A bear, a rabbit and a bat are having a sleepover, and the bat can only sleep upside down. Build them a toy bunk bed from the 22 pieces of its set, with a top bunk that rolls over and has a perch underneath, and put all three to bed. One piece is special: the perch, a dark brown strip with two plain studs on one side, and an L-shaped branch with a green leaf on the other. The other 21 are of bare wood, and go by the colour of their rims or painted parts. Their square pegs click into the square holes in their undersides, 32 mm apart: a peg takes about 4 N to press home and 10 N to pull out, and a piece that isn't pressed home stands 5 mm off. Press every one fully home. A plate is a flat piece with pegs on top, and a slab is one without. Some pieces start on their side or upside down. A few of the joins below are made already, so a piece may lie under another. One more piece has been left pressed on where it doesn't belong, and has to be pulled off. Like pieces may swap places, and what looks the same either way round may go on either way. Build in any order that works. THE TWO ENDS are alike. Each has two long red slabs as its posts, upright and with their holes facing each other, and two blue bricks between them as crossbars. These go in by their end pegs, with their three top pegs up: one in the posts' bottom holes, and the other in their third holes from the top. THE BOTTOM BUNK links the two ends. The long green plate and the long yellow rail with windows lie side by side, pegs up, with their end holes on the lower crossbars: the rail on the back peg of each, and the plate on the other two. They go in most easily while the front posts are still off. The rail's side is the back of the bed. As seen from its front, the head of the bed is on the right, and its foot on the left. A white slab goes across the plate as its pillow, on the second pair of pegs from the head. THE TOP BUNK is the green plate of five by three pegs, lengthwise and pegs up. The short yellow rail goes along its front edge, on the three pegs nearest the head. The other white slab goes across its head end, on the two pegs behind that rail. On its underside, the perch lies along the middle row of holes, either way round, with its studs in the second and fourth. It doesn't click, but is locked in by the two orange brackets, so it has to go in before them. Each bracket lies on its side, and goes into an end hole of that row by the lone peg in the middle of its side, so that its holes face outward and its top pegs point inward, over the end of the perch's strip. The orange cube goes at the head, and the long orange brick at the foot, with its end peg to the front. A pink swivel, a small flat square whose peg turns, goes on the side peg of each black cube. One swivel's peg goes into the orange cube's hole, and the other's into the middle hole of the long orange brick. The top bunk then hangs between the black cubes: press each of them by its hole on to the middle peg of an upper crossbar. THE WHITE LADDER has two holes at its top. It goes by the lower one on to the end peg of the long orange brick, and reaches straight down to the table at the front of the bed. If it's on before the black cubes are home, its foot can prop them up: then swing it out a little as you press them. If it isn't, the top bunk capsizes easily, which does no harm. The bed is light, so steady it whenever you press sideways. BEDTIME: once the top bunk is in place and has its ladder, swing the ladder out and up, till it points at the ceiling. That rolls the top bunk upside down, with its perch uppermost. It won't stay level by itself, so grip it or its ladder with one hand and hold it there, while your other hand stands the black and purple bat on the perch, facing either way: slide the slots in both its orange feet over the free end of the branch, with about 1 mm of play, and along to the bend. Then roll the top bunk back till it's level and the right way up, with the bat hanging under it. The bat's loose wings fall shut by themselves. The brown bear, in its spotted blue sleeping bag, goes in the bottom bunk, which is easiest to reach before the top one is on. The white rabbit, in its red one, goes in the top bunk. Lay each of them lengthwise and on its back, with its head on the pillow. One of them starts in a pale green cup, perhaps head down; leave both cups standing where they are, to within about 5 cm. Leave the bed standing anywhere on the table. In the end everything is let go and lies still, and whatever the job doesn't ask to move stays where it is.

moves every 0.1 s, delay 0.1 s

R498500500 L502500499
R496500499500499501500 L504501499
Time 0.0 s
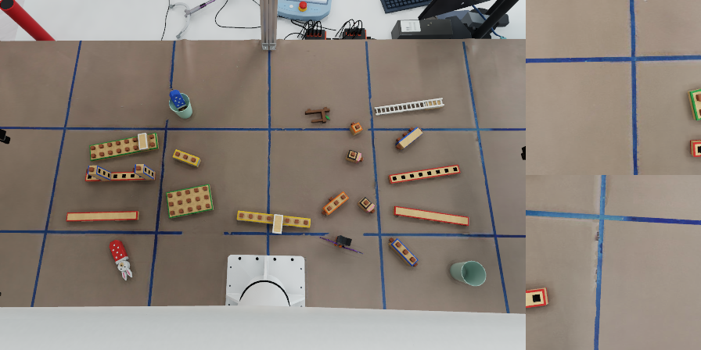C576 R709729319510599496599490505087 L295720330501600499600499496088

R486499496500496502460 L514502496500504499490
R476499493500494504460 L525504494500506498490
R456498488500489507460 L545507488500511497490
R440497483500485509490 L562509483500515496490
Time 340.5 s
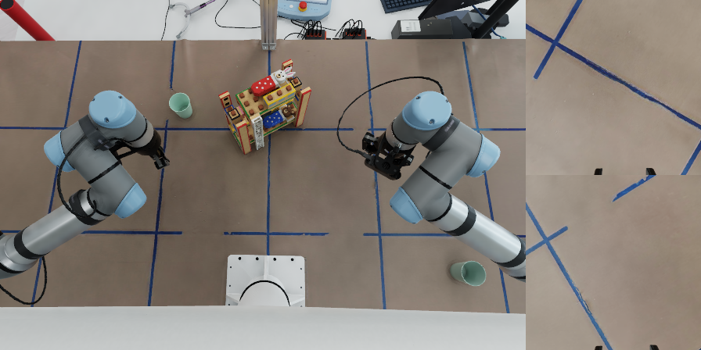C576 R583718314500600500414500551044 L426719317499600500451500587041

done
